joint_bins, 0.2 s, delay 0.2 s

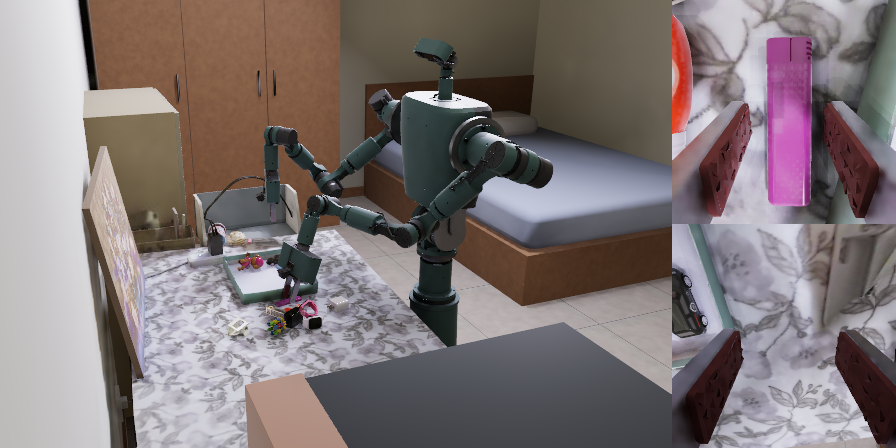R joints 141 -82 61 89 35 -129 -130, 420 -378 135, 0 -1 -100, -22 -98 1, 43. L joints -114 -128 140 -51 22 89 -73, 482 11 22, 33 9 -94, 24 -97 -1, 32. Camera 949 1675 872, -32 -88 -34, -94 35 0

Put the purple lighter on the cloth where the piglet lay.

128 128 128 128 128 128 128 127 129 128 128 127 128 128 128 11
